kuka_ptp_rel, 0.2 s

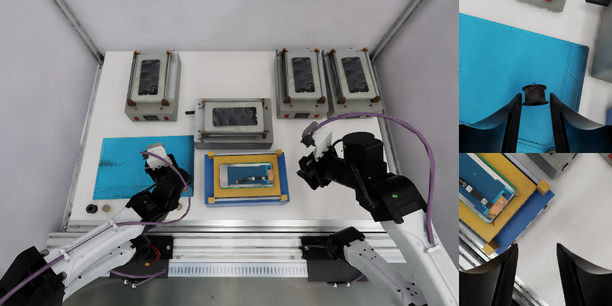R joints 20 53 54 -49 -17 -18, 214 -185 194, 50 49 -71, 70 -71 0, 45. L joints -42 61 19 -1 -50 -38, 259 229 78, 86 25 -44, 30 -95 5, 30. Camera 20 24 844, 34 0 -94, 0 -100 0

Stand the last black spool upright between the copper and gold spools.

R: GRIP(45.6)
L: PTP_REL {A1 7.08, A2 -5.66, A3 1.21, A4 -6.75, A5 11.09, A6 6.65}
L: GRIP(0.0)
